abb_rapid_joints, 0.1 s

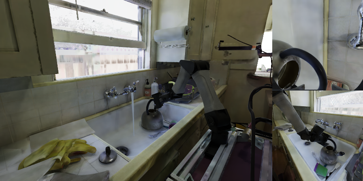R joints -31 126 64 33 -33 -104, 506 -236 53, 91 9 -41, 41 0 91, 58. Camera -77 617 408, 65 -72 -25, -74 -67 0
MoveAbsJ [-30.9,126.4,63.6,33.5,-33.1,-104.5], vmax, fine, tool0;
g_MoveTo 57.9;

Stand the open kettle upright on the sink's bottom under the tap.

MoveAbsJ [-29.6,127.5,65.0,35.7,-30.3,-102.4], vmax, fine, tool0;
g_MoveTo 57.7;
